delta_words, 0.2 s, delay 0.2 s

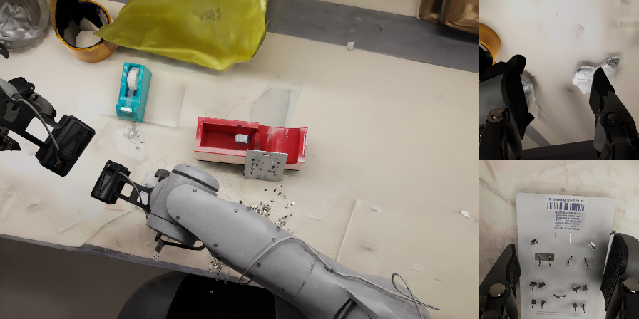R -153 908 83, -31 94 13, 40 1 92, 69. L -299 641 157, -1 100 6, -53 4 -85, 48. Camera 926, 0 99 17, 100 0 0

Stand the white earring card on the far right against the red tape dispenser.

R left 1 up 27 away 2 tipaway 0 close 8 L right 0
